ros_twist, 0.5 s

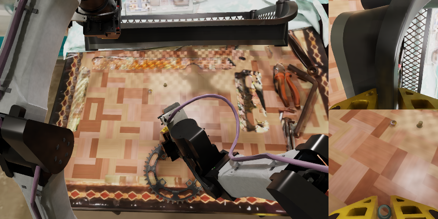R 297 17 50, 71 42 -56, 53 -85 3, 11. L 439 141 284, 43 0 -90, 90 -1 43, 15. Camera -1 -2 705, 48 5 -88, 2 -100 -4

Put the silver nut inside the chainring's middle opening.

right_twist: {linear: {x: -0.111, y: 0.022, z: -0.015}, angular: {x: -0.07, y: 0.11, z: 0.01}}
right_gripper: {position: 0.005}
left_twist: {linear: {x: 0.000, y: 0.000, z: 0.000}, angular: {x: 0.00, y: 0.00, z: 0.00}}
left_gripper: {position: 0.008}
